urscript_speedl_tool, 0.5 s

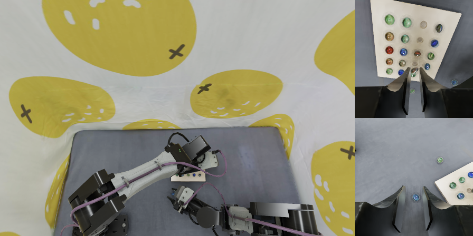R -14 809 33, -84 29 46, 49 2 87, 30. L 37 808 136, 29 96 5, 16 0 -99, 15. Camera 851, 1 91 41, 100 -1 0

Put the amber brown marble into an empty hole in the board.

speedl(in_tool([-0.028, 0.005, 0.000, 0.00, -0.07, -0.05]), a=5) # right
rq_move(167) # right
speedl(in_tool([-0.008, 0.000, 0.014, -0.02, -0.05, 0.00]), a=5) # left
rq_move(255) # left
